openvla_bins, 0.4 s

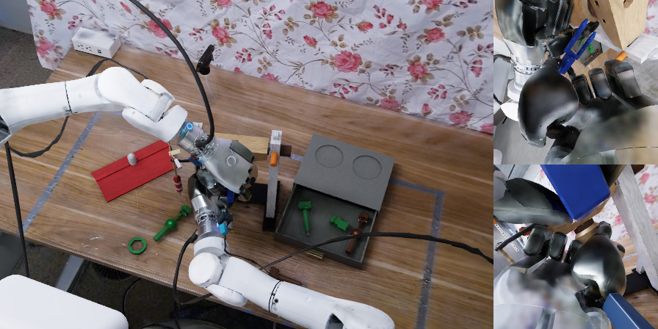R -25 -10 1301, 63 -74 24, 73 47 -49, 59, tips -4 -138 242, -5 -213 242, 9 -149 145, 31 -152 138, 49 -153 126. L -35 68 1206, 2 47 88, 99 10 -8, 12, tips -29 160 222, -29 182 220, -17 159 128, 3 162 122, 21 171 111. Camera 1311, 0 -56 -83

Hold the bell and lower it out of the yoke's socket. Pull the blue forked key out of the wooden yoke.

129 130 131 129 128 128 121 128 128 128 128 128 128 128 128 128 128 128 128 128 128 128 129 128 128 128 128 128 5 128 128 128 128 128 128 128 128 128 128 128 128 128 128 128
